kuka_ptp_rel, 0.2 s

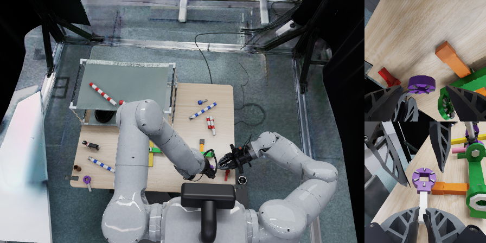R joints -40 -44 -8 -66 50 -23 64, 277 -111 53, -33 82 -47, 94 24 -25, 10. L joints -12 -90 59 -114 43 10 -24, 269 -51 76, 17 -35 -92, 71 69 -13, 54. Camera -23 53 1304, 38 2 -92, 5 -100 0

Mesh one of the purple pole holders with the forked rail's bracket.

R: GRIP(0.0)
L: PTP_REL {A1 0.67, A2 -0.37, A3 0.08, A4 0.77, A5 0.05, A6 0.03, A7 0.05}
L: GRIP(54.1)
